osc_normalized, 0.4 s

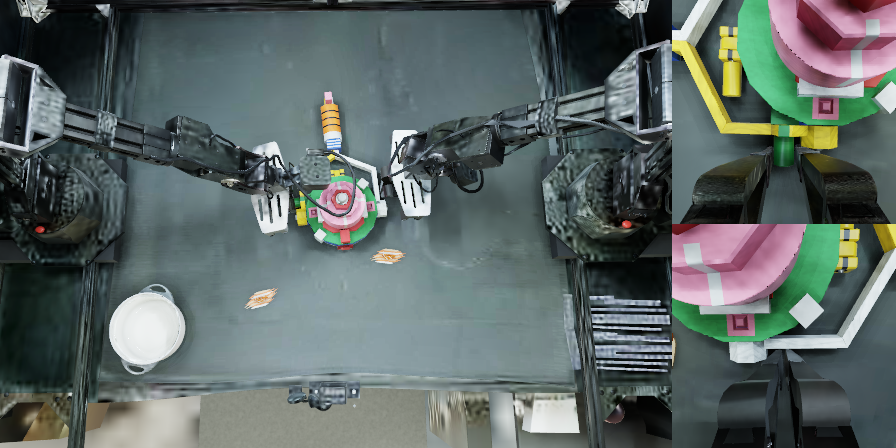R 31 -93 23, -3 25 -97, 100 9 -1, 0. L 13 80 24, 2 -33 -94, -99 -13 3, 15. Camera -264 -1 990, 24 0 -97, -1 -100 0

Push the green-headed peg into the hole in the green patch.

[0.000, 0.018, 0.009, 0.015, -0.001, 0.005, 1.00, -0.021, 0.009, -0.009, 0.001, -0.002, -0.009, 1.00]
